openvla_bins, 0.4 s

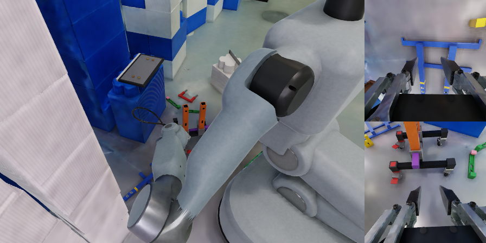R 223 -32 1216, -69 58 44, -20 -73 65, 35. L -90 213 1032, -21 53 82, 68 69 -27, 43. Camera 1000, 0 -67 -75

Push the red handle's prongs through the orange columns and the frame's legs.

128 128 128 128 128 128 91 93 144 126 97 130 122 110
